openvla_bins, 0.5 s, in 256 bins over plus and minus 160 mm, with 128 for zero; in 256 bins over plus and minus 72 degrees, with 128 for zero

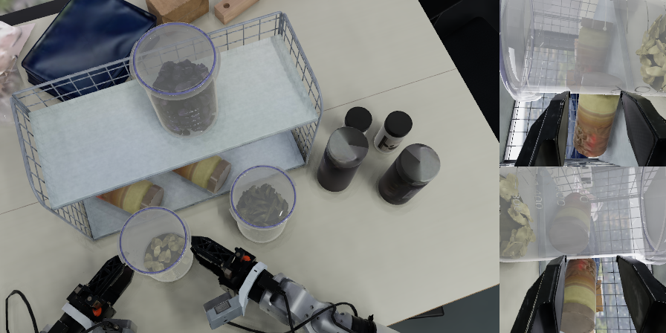R -83 123 763, -84 -45 29, -1 -52 -85, 37. L -189 148 758, 56 -73 40, 6 52 85, 36. Camera 846, 0 -34 -94

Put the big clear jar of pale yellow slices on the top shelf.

126 121 101 128 129 127 117 130 122 99 128 126 124 114
